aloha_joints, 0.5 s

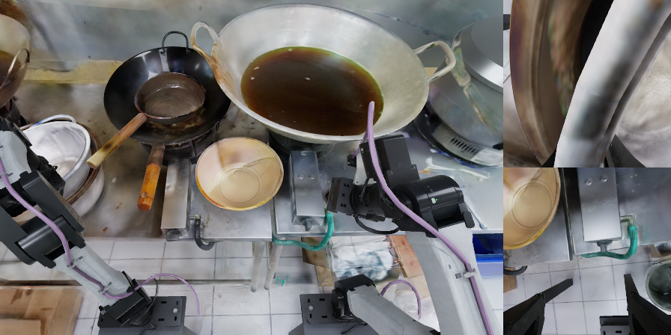R joints 14 54 78 -85 -2 25, 176 -210 300, 46 15 -87, -12 -96 -23, 56. L joints 41 106 93 -72 -1 -94, 279 503 159, 7 7 -99, 70 71 10, 17. Camera -117 4 856, 56 -3 -83, -2 -100 3
[0.714, 1.852, 1.631, -1.249, -0.010, -1.647, 0.19, 0.242, 0.946, 1.369, -1.485, -0.038, 0.432, 0.62]

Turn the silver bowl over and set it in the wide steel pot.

[0.724, 1.869, 1.555, -1.167, -0.015, -1.662, 0.00, 0.242, 0.946, 1.369, -1.485, -0.038, 0.432, 0.63]
